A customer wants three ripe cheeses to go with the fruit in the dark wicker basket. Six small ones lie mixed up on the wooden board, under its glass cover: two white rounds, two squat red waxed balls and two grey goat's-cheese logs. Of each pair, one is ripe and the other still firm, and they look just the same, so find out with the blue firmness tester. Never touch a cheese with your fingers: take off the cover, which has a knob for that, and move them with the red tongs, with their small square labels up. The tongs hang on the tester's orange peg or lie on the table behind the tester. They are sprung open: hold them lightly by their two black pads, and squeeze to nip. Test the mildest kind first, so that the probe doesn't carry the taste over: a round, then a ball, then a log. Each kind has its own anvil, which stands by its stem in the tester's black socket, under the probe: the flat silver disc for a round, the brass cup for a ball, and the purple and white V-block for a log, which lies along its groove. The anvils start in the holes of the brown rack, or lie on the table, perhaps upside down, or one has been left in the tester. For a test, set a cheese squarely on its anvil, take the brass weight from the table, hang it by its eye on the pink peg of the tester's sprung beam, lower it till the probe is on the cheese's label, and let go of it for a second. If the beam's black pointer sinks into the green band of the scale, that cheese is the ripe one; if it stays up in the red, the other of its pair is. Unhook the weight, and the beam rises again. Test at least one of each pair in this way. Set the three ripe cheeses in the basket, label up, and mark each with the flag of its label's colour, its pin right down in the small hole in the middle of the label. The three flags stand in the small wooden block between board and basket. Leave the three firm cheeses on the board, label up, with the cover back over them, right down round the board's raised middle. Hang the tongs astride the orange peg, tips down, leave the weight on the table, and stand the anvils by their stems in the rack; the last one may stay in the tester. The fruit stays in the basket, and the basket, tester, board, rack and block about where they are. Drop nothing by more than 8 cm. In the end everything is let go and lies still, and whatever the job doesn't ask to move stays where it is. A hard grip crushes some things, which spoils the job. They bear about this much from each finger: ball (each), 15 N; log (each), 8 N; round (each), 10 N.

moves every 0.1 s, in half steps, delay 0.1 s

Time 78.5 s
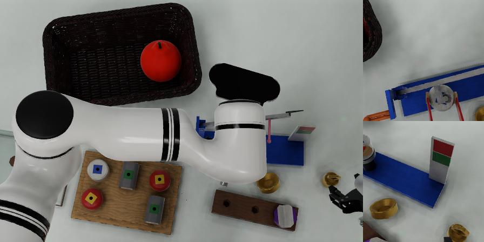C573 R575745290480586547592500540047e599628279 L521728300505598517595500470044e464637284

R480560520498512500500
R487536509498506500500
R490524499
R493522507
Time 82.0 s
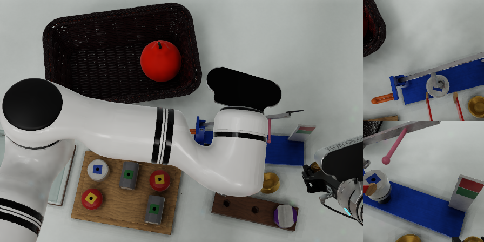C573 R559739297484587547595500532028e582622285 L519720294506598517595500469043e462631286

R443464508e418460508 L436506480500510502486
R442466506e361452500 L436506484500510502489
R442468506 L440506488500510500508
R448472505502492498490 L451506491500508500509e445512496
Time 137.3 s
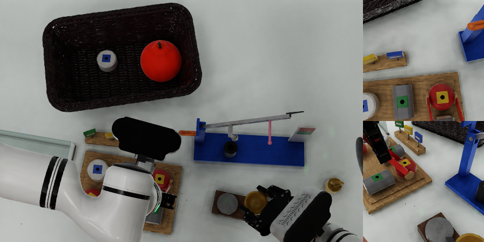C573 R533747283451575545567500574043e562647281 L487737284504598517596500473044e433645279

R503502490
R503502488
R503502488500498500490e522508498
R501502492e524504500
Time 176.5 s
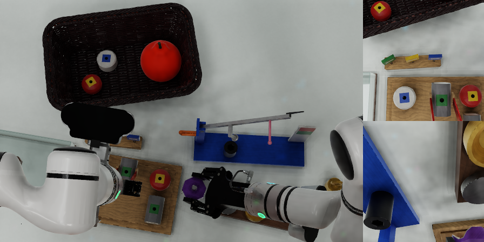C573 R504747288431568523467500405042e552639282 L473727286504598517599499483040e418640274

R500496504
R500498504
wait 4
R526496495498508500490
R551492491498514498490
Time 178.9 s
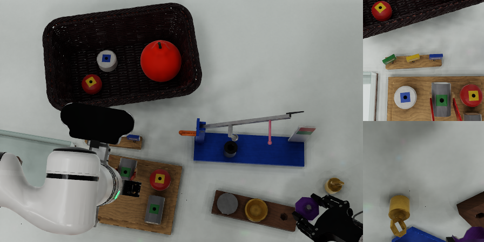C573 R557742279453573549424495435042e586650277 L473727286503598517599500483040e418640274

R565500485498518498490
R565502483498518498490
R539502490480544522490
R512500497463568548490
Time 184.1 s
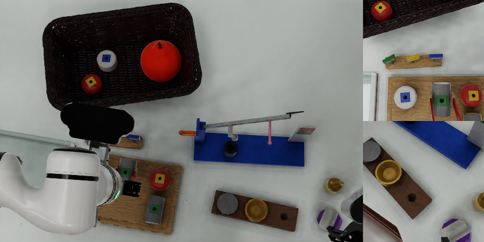C573 R573742273483596522581501558053e596617280 L473727286503598517599500483040e418640274

R502486500472496479500e384438524
R499490506485496487500
R497496508500494496500
hold
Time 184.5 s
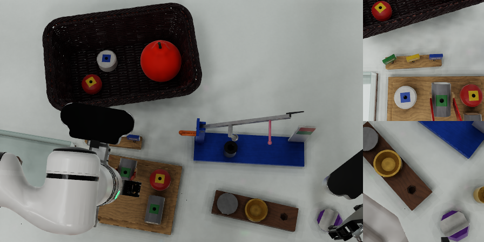C573 R573740273493600507581501559053e579607284 L473727286503598517599500483040e418640274

hold
hold
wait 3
R496506502500484500500
R492514505500468500500
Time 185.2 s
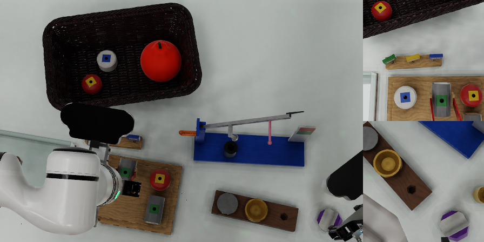C573 R573741273493599508579501561053e579608284 L473727286503598517599500483040e418640274

R488518505500464500500
R490518501500464498500
R490520501500464498500
R486522505500464500500
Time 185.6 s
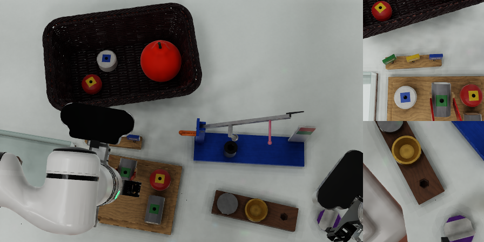C573 R571744274492600506561500579053e576611285 L473727286503598517599500483040e418640274

R488538505500472500500
R490552501500480500500
R491534495498488500500
R493522495
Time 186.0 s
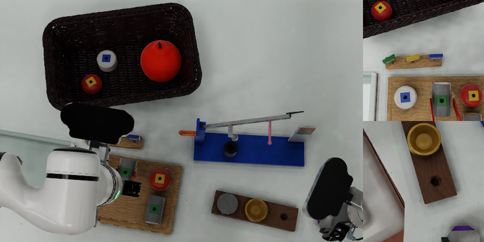C573 R569752275492600505546499589053e572618286 L473727286503598517599500483040e418640274

R496524500
R498516498500500500485
R498506498500502500485
R498500500500502500491
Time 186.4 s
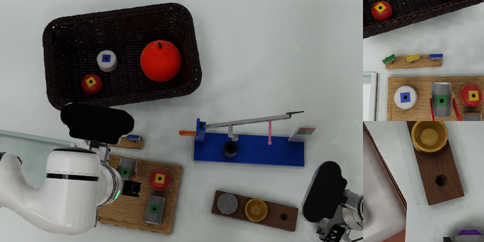C573 R569755275492600505544500590045e572621287 L473727286503598517599500483040e418640274

hold
hold
hold
R500466500500500500460
R500430500500500500460
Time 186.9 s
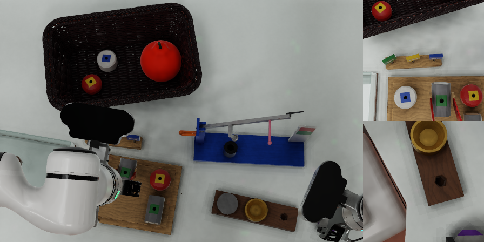C573 R569754274492600504545500589042e572620286 L473727286503598517599500483040e418640274

R501448510502500500460
R501482512
R502498504
hold
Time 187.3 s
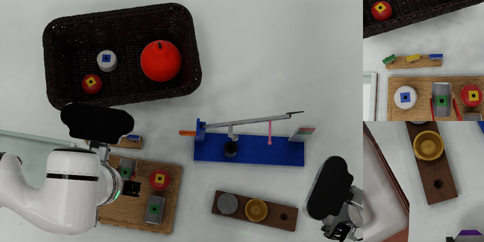C573 R569747274492600504545500589042e572613286 L473727286503598517599500483040e418640274

hold
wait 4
R476494517507506509490
R451488533514512519490
R442486538517516524490
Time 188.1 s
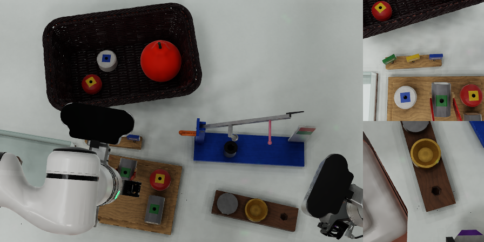C573 R565746277487599508547499588042e574613286 L473727286503598517599500483040e418640274

R444486538516516522490
R446486538516516522490
R444486538516516522490
R445486536516516522490
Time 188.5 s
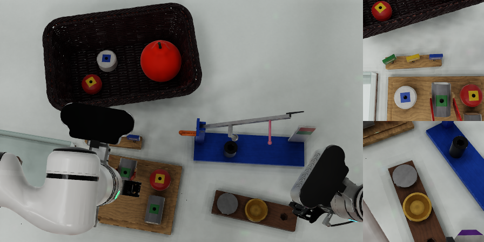C573 R553743286473594522557497582042e580615285 L473727286503598517599500483040e418640274

R443486536516516522490
R443488532514516523490
R441488532514516523490
R443492536514514521490
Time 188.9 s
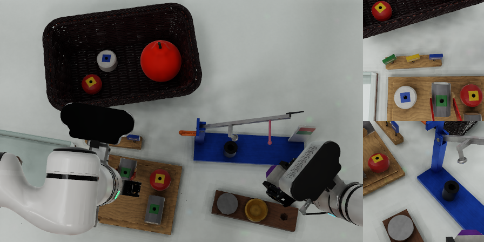C573 R541739294461584537566497575042e583622285 L473727286503598517599500483040e418640274

R443496536512514519490
R468500519507508511490e484526502
R471506515503504506490
R464506524505502506490
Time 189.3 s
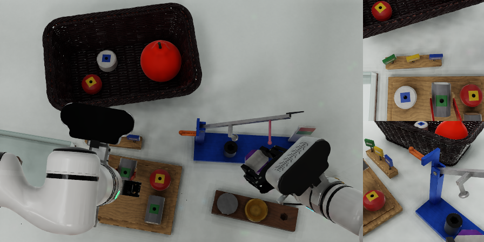C573 R533739300456577547572499569042e582629285 L473727286503598517599500483040e418640274

R462504526505502506490
R481506512
R483506508
R483508512
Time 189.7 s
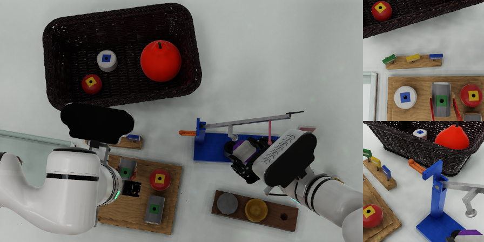C573 R528740305455575549573499568042e578631285 L473727286503598517599500483040e418640274

R483508512
R487508509
R486506505
R486504505
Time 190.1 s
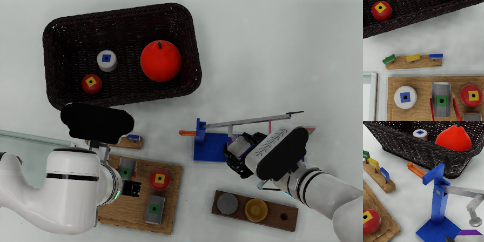C573 R525741308455575549573499568042e576631285 L473727286503598517599500483040e418640274

R486504505
R489504507
R490504505
R492502503
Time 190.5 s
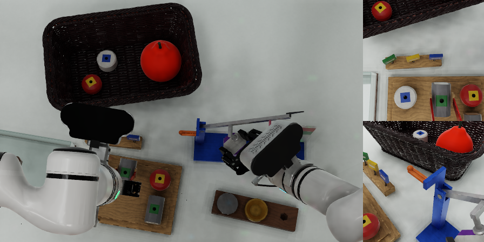C573 R524742309455575549573499568042e575632286 L473727286503598517599500483040e418640274

R494500499
R496500498
R496500498
R496500498
R496500498
hold
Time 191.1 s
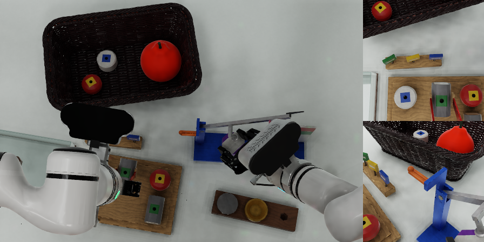C573 R523742309455575549573499568042e574632286 L473727286503598517599500483040e418640274

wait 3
R500502500
R500504498
R502510498
R502514498
R502514498
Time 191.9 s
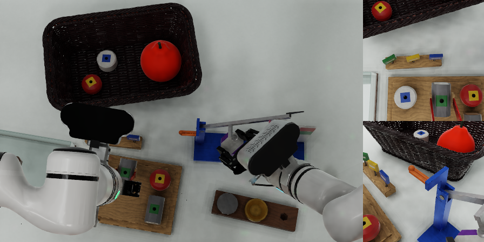C573 R523743309455574549573500568042e574633285 L473727286503598517599500483040e418640274

R500514496
R502514498
R502514498
R502510498
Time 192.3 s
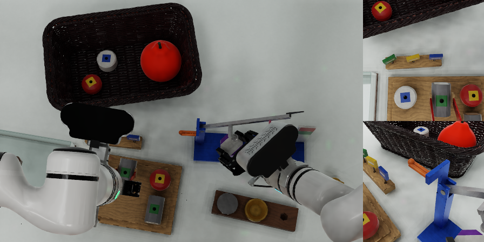C573 R522746309455574549573500568042e574635285 L473727286503598517599500483040e418640274

R502504498
hold
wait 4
R502502498500500500515 L527496507500514500490
R502500498500500502515 L552492513500526500490
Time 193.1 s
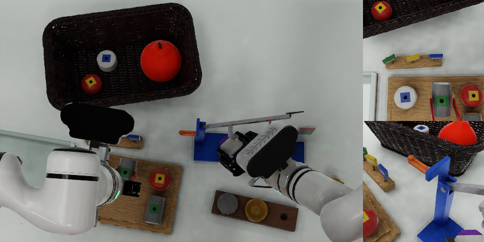C573 R523746309455574549573500568042e574636285 L473727286503598517598500481040e419640275

R502500500500500500512 L568490513500530500490
L568492513500530500490
R513480489 L570492513500530498490
R523462473 L568492513500530498490
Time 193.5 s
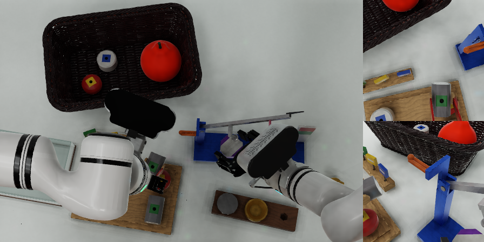C573 R523746308455575549573500568054e575635285 L486725289506598516592501460040e428638280

R540464476498506500493 L568492513500530498490
R550476479498510498493 L567490511500530500490
R558490478496514496495 L567490511500530500490
R560496478494516497500 L569492511500530498490
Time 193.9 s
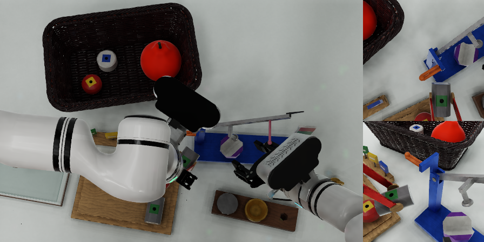C573 R531740302458576549576501565049e580632285 L499724292509599514580501441040e438636284

R562500480496518496500 L564494520500524498490
R562500480496518496500 L563496524500518498490
R562500476494516497500 L558500532500508500490
R562500478494518497500 L554504537
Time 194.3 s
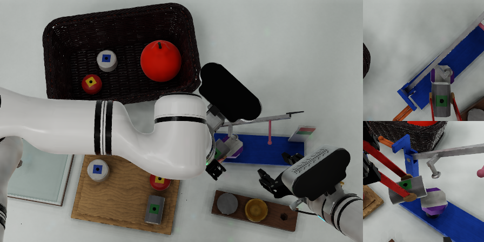C573 R544740297465579550583501556048e586632283 L511723298512598513570501429040e448635286

R560500478494518497500 L537516524
R562500476494516497500 L521528510
R562500478494516497500 L508522503498502500508
R560500478494518497500 L504512500
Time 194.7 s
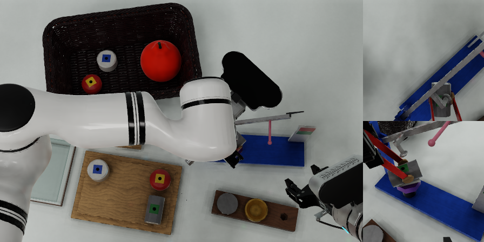C573 R556740292473583550589501545048e592631281 L517726302512599512570501428040e455636285

R535498488498510498500 L502504498
R531500489498508498500
R537500484496510498500
R539502484496512498500
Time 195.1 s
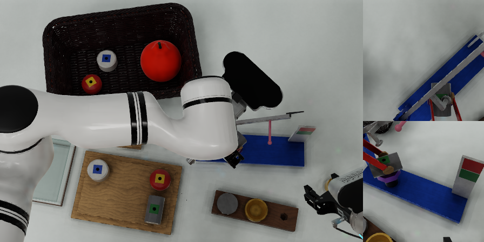C573 R565740288479584549592501538048e596631280 L517727302512599512569500428041e456637285

R521500494498506498500e504500498
R518502494498504498500e500502500
R516504494500506500500
R515506492
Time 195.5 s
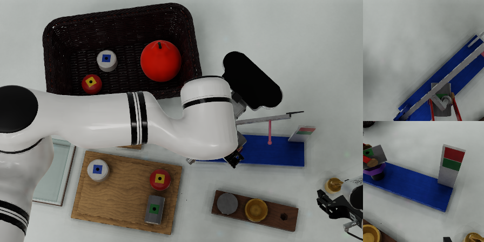C573 R570741286483586549594500533048e598630279 L517727302512599512569500428041e456637285

R516506494498504500500
R514502497498504498500
R512502497
R512502497500504500500
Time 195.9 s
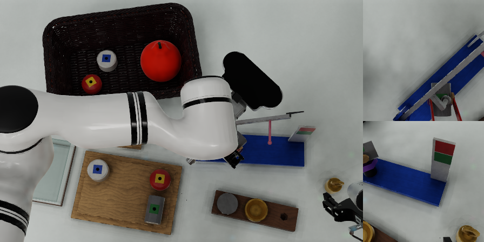C573 R572742285484586548595500531048e600631278 L517727302512599512569500428041e456637285

R512504497
R510502499500502498500
R504500500
hold
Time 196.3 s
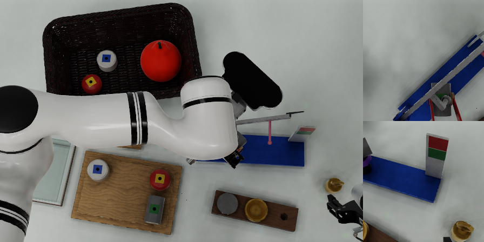C573 R575743284486587548596500529048e600632277 L517727302512599512569500428041e456637285

hold
hold
R495524515 L500500500500500500509
R495546527
R493556529
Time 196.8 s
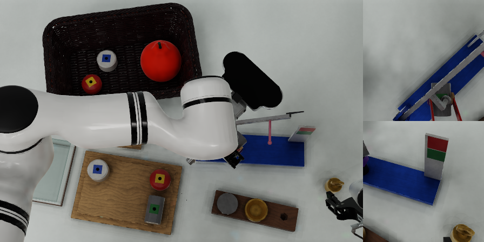C573 R574745287486586549596499529048e599633278 L517727302512599512569500428041e456637285

R492556525
R493534513
R494522505
R497522508
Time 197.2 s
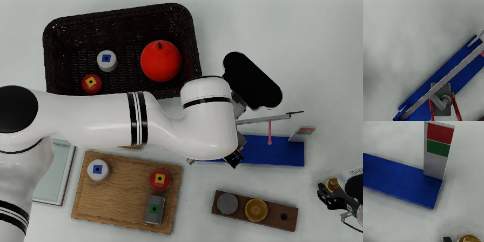C573 R573754292486586548596499529048e596638278 L517727302512599512569500428041e456637285

R498516504498500502460
R498506498498500502460
R500502498500500500465
R502500500500500500473
